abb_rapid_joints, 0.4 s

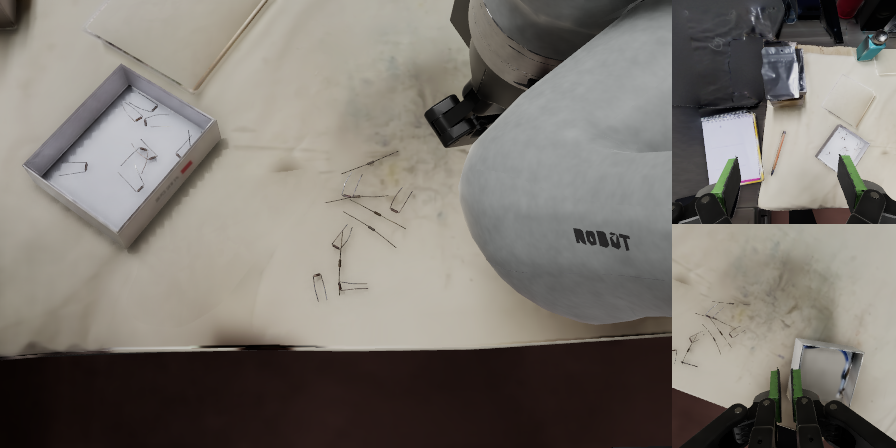R joints 20 -26 18 -171 0 154 7, 296 -112 132, 20 -2 -98, 50 -86 12, 12. L joints 6 -63 6 -159 1 126 9, 351 365 401, 50 0 -87, 3 -100 1, 87. Camera -14 2 689, 38 1 -93, -1 -100 -2
T_ROB_R: MoveAbsJ [20.2,-25.9,18.4,-171.1,0.2,154.4,7.4], vmax, fine, tool0;
T_ROB_R: g_MoveTo 12.3;
T_ROB_L: MoveAbsJ [6.2,-63.1,6.5,-159.5,0.8,125.7,9.3], vmax, fine, tool0;
T_ROB_L: g_MoveTo 87.0;

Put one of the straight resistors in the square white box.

T_ROB_R: MoveAbsJ [24.0,-17.1,19.0,-169.2,1.5,157.8,5.5], vmax, fine, tool0;
T_ROB_R: g_MoveTo 11.7;
T_ROB_L: g_MoveTo 87.6;
